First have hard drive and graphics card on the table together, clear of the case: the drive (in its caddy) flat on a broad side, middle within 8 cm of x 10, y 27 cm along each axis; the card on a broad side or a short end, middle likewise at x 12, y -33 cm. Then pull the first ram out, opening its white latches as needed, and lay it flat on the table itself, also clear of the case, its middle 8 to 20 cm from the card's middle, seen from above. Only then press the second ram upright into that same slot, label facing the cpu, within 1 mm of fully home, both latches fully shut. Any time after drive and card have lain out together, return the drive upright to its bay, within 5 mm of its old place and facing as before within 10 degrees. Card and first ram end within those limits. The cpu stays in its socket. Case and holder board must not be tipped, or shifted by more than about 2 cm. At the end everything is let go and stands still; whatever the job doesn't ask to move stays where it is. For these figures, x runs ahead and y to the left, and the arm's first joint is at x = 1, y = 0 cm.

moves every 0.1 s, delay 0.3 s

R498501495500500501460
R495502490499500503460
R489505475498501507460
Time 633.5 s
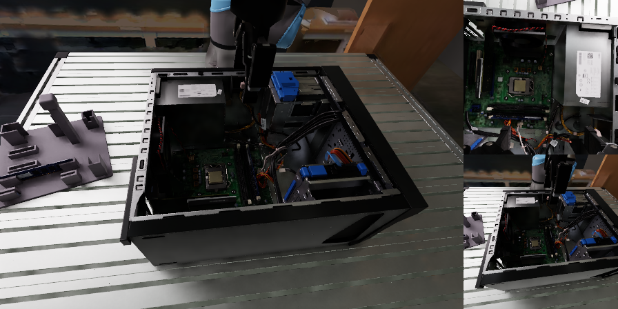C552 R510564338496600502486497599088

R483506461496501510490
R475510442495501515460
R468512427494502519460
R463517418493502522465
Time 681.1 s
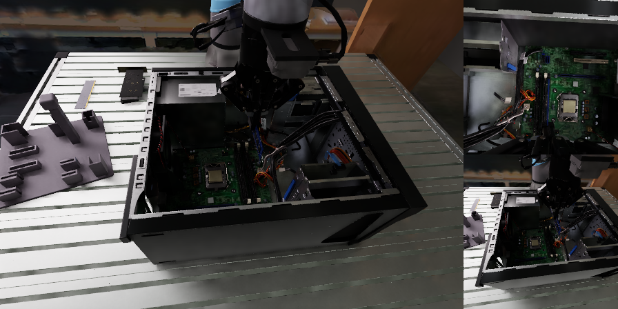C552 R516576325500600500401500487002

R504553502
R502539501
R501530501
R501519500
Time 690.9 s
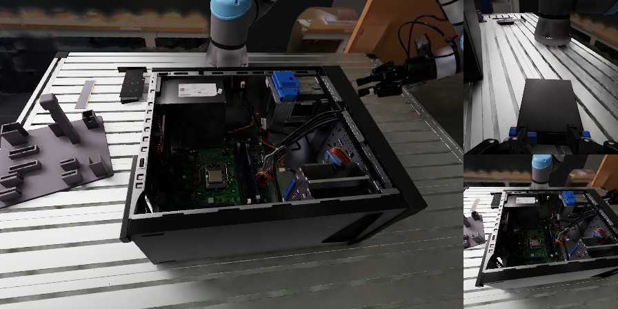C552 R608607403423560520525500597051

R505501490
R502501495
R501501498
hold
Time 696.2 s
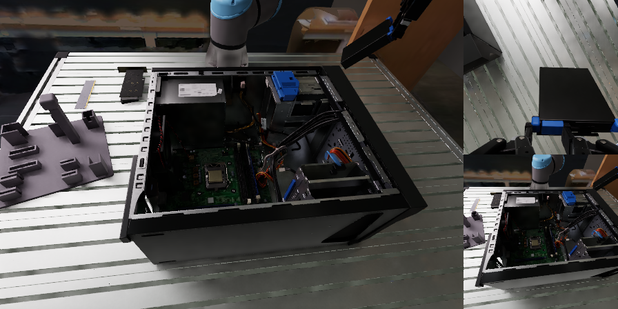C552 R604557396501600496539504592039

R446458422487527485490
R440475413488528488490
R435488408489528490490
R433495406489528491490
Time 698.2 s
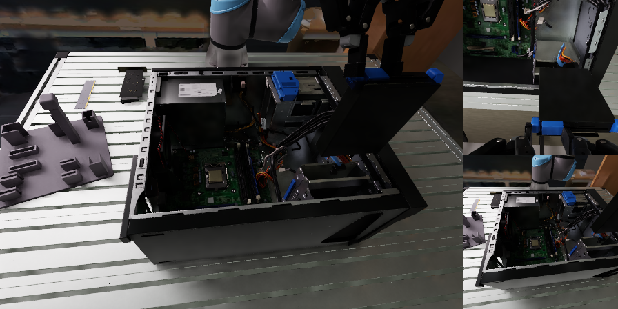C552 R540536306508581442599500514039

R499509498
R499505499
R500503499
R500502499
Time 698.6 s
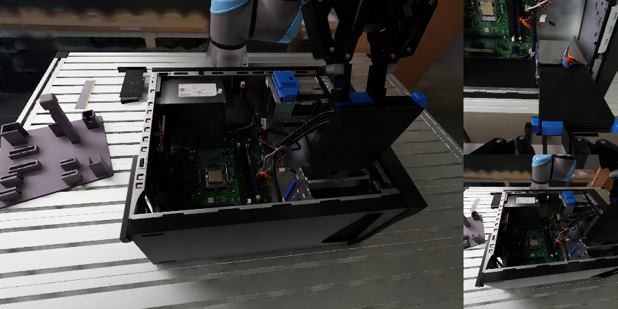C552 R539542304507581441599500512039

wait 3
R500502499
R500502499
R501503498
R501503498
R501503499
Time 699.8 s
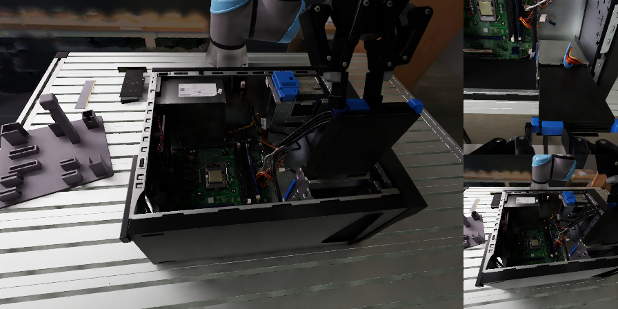C552 R539543304507581441599500511039

R501503500
R501503501
R501503501
R501503501
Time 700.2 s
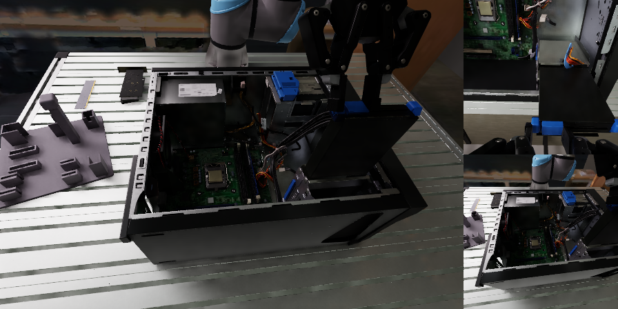C552 R539544303507581441599500511039

R501504500
R501504500
R501504500
R501503500
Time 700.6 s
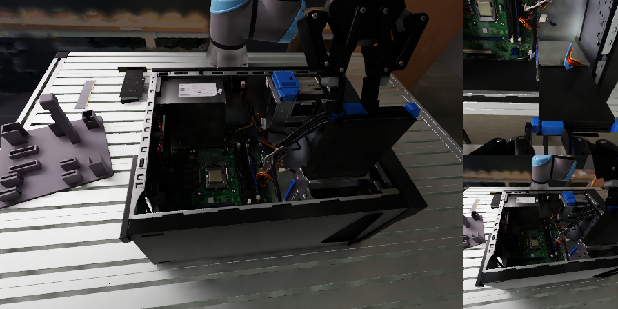C552 R539545304507581441599500511039

R501502500
hold
hold
hold
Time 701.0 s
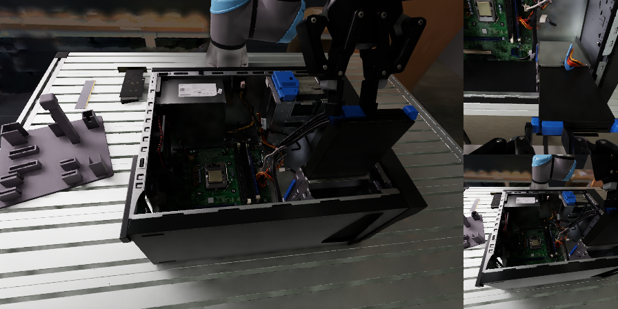C552 R539546303507581441599500511039

R501507501
R501514501
R501531501
R501546501
R501558500
R501567501
R501565501
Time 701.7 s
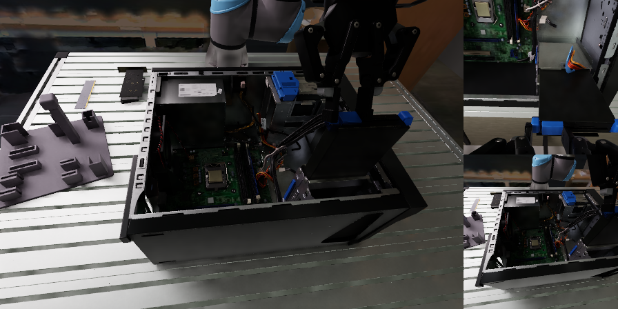C552 R539549303507581441599500511039

R501562501
R501550501
R501539500
R501528500
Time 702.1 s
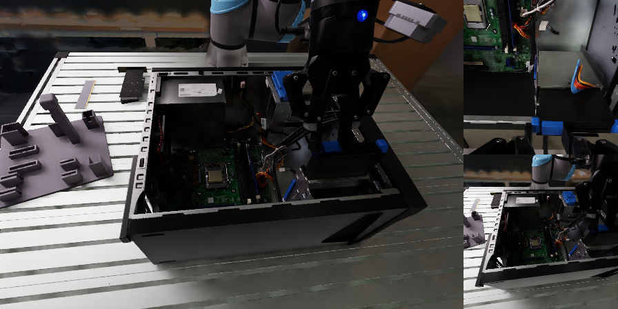C552 R539564303507581441599500511039

R501521500
R501514500
R501509500
R500505500499500499514
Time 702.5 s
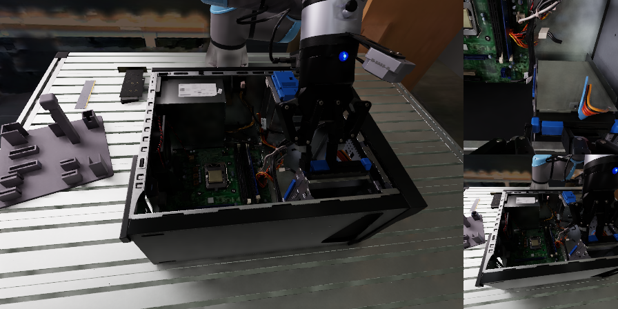C552 R539575303507581441599500511039

R500502500499500499512
R500501500499500499512
R500500500500500500512
R499500500500500500511
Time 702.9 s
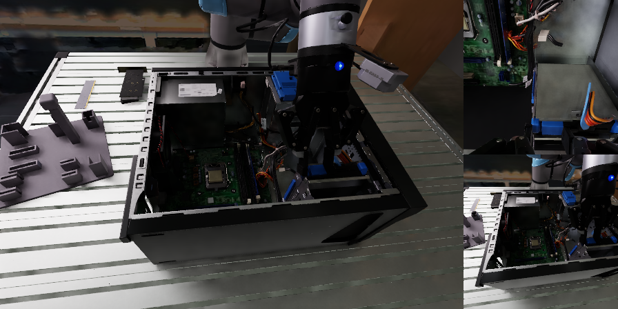C552 R539577303507581441599500511039

hold
hold
R498495505
R498489509
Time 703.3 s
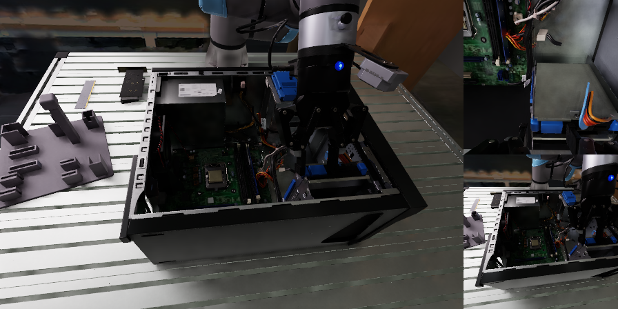C552 R540577303508580441599499512051

R497474517
R495461523
R495446529500500500534
R494435532500500500534
R495439528500500500534
R496447523500500500534
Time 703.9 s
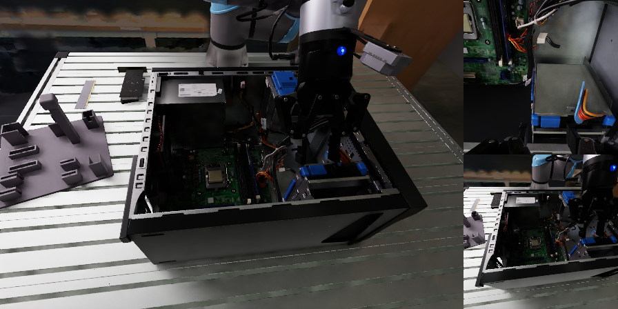C552 R539572307508580441599499512051

R497464516500500500520
R498477510500501500505
R498487505
R499493502
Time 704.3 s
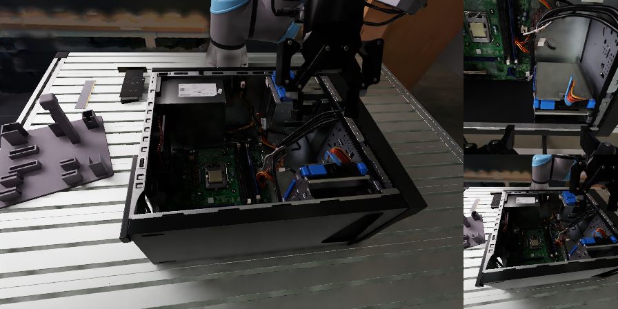C552 R538558314508580441599499512083

R498496501
R499498500
hold
hold
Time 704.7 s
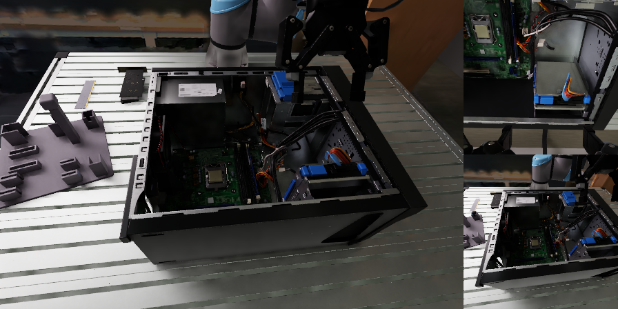C552 R538554315507580441599499512085

hold
hold
hold
hold
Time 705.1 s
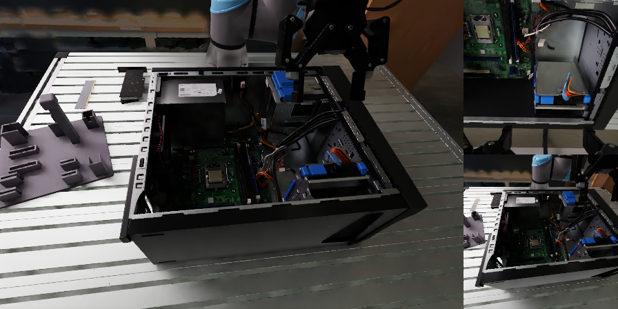C552 R538554315507580441599499511085

hold
hold
hold
hold
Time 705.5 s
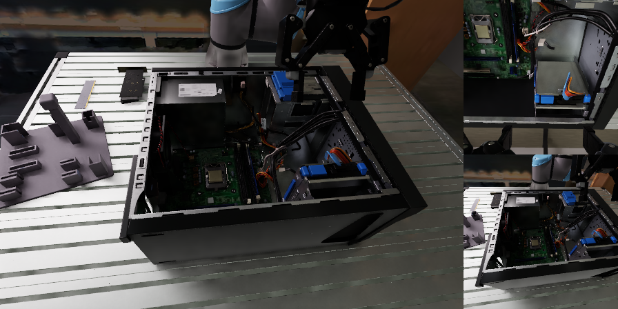C552 R538554315507580441599499511085

hold
hold
hold
hold
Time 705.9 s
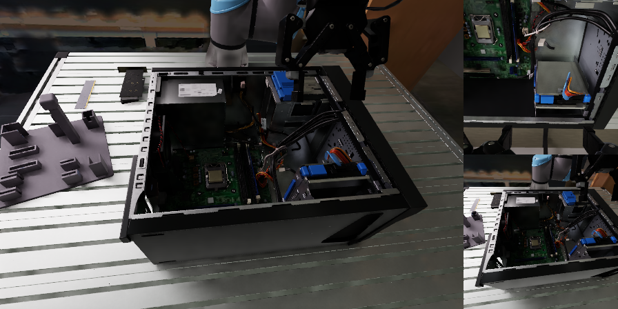C552 R538554315507580441599499511085

done
